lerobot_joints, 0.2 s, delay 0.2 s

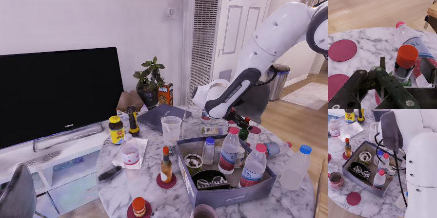R joints 13 44 -17 -100 -27 100 -33, 466 -181 140, -61 -59 -53, -70 72 0, 57. Camera 280 617 600, 63 -63 -46, -71 -70 -2
{"j1.pos": 12.6, "j2.pos": 44.5, "j3.pos": -17.3, "j4.pos": -100.3, "j5.pos": -27.3, "j6.pos": 100.0, "j7.pos": -33.1, "grip.pos": 64}

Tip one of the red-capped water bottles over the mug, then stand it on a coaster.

{"j1.pos": 13.1, "j2.pos": 44.8, "j3.pos": -16.5, "j4.pos": -96.3, "j5.pos": -25.5, "j6.pos": 95.1, "j7.pos": -34.7, "grip.pos": 63}
